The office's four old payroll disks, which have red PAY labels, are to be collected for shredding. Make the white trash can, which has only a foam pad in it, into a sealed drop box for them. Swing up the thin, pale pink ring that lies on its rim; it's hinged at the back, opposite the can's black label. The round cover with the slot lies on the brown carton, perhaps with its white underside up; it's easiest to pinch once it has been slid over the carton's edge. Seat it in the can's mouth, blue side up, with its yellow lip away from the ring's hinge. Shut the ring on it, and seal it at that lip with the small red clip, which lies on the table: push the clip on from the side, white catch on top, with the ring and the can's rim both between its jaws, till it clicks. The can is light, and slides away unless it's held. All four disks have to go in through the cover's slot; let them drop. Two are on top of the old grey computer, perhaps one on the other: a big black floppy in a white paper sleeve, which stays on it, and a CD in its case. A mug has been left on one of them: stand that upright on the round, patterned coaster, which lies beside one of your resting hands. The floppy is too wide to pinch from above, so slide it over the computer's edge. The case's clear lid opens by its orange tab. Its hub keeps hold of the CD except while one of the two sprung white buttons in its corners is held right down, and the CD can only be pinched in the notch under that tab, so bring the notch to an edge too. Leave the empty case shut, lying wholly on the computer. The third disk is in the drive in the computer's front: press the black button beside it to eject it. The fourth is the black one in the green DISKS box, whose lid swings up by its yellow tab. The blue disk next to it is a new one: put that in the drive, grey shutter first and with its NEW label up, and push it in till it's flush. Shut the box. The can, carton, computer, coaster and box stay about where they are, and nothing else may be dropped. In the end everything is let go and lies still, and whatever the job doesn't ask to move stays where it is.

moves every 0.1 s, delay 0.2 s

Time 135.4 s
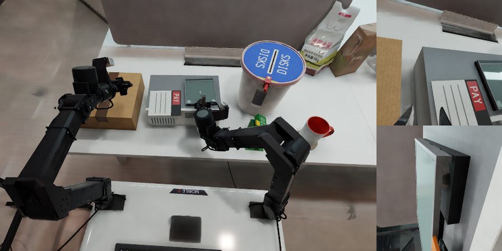C557 R519683399497525597503597475016 L444650395536552578592465480023

R501498491
R501496481
R500493474
R499494472
R486501469504498501500
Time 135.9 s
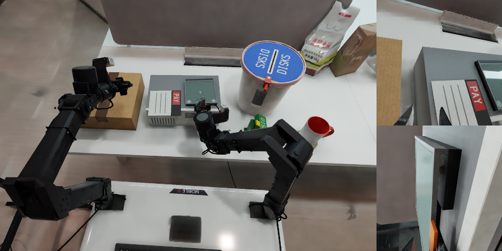C557 R518682395497525597504597475016 L444650395536552578592465480023

R473507467509496502500
R459509468513495503506
R452508470515495503506
R451504486512496503500
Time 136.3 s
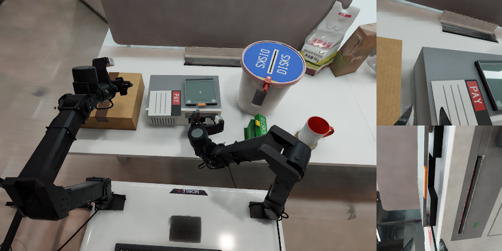C557 R510684383492518598504598482017 L444650395536552578592465480023

R453499501509498503500
R465498508506499502500
R476501507504499500500
R487500503
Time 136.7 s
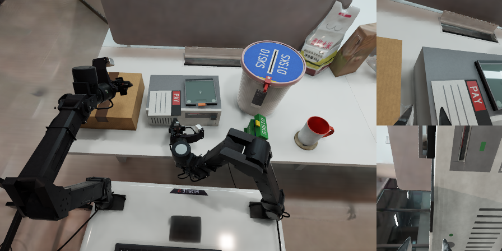C557 R491686379487504599502600496021 L444650395536552578592465480023

R495499501
hold
hold
hold
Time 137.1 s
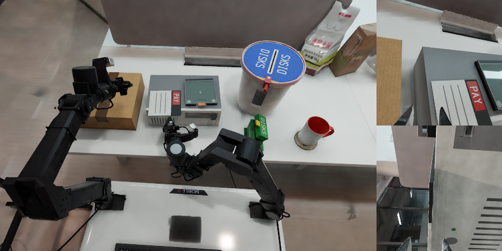C557 R486686380487501599502600499021 L444650395536552578592465480023

R497500509
R495500518
R495501523
R497503523
R497503514499499500479
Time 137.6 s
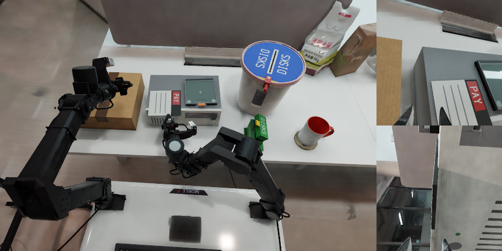C557 R485686384487501599501600499021 L444650395536552578592465480023

R498502505499499500479
R499501501499499500491
hold
hold
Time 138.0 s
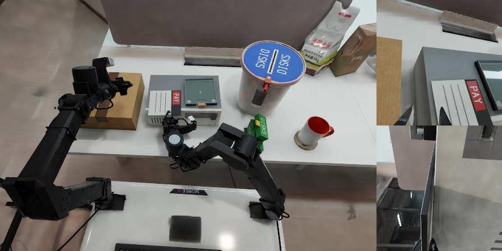C557 R485686389487501599502600499003 L444650395536552578592465480023

hold
hold
hold
hold
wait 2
